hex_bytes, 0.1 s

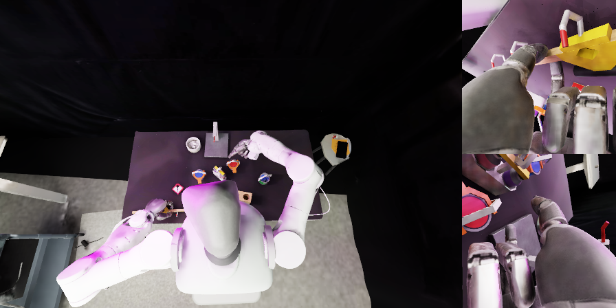R 20 1130 429, -72 47 -52, -20 -85 -49, 42, tips -45 -71 196, -42 -127 200, -24 -81 96, -2 -80 90, 17 -88 80. L -323 1243 132, 40 91 -10, -7 14 99, 10, tips -39 86 184, -38 110 189, -24 86 93, -4 87 86, 15 92 76. Camera 1267, 1 93 36, 100 -2 0

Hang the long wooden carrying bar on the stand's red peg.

75E8B88BF7F67767DC9BB80080080080080080080080080080080080080080080075F86A76B7C387E8BAFFF800800800800800800800800800800800800800800800
